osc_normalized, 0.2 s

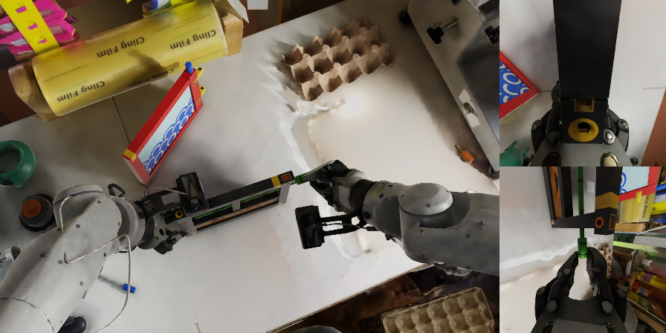R 415 -214 115, 66 37 -65, 72 -6 69, 15. L 434 47 69, -1 -46 -89, -100 3 0, 19. Camera 200 2 1063, 28 -12 -95, -39 -92 0

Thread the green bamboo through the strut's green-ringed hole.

[0.002, 0.008, 0.000, 0.000, 0.000, 0.000, 1.00, 0.000, 0.000, 0.000, 0.000, 0.000, 0.000, 0.93]
